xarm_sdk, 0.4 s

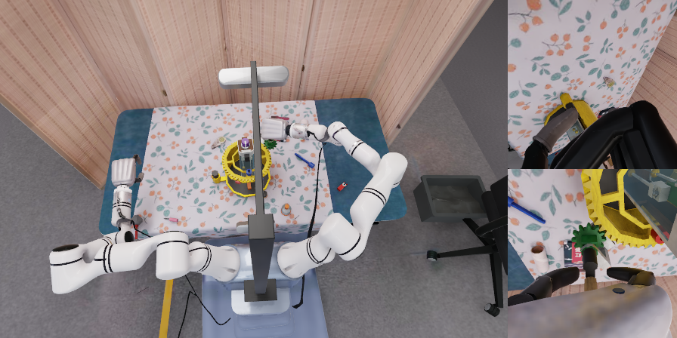R 505 -83 259, 33 1 -94, 11 99 5, 32, tips -8 96 121, -22 123 149, -26 82 95, -39 82 75, -57 86 66. L 382 439 259, 50 -44 -75, 86 10 51, 32, tips 16 93 117, 38 127 140, 39 81 90, 54 82 79, 65 87 60. Camera -183 14 1245, 48 -2 -88, -6 -100 -2
right.set_servo_cartesian([505.4, -83.5, 258.6, 177.1, 19.0, 173.0])
right.set_gripper_position(269)
right.move_thumb(-8.4, 96.4, 121.4)
right.move_index(-21.6, 122.9, 148.9)
right.move_middle(-26.5, 82.1, 94.8)
right.move_ring(-39.4, 82.3, 75.3)
right.move_little(-56.5, 86.3, 66.3)
left.set_servo_cartesian([382.1, 438.8, 258.9, 146.0, 25.3, 80.9])
left.set_gripper_position(263)
left.move_thumb(16.2, 92.6, 116.9)
left.move_index(37.7, 126.8, 140.3)
left.move_middle(38.9, 81.4, 89.9)
left.move_ring(54.2, 82.2, 78.6)
left.move_little(65.1, 87.1, 60.3)

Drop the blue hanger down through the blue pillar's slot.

right.set_servo_cartesian([514.1, -88.5, 297.8, 171.2, 13.0, 157.3])
right.set_gripper_position(322)
left.set_servo_cartesian([382.1, 438.8, 258.9, 146.1, 25.3, 80.8])
left.set_gripper_position(303)
left.move_thumb(16.0, 92.8, 116.5)
left.move_index(37.7, 126.4, 140.2)
left.move_ring(54.2, 82.2, 78.5)
